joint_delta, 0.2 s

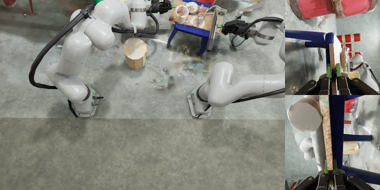R joints 75 -55 -114 -124 29 99 -35, 435 -501 245, 13 99 1, -2 1 -100, 10. L joints -44 41 7 -90 -121 130 53, 587 -201 245, 17 -97 -17, -7 -18 98, 13. Camera -261 11 1231, 22 0 -98, 1 -100 1

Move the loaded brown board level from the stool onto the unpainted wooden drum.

R493506510487510519493490 L494497501505504521481487
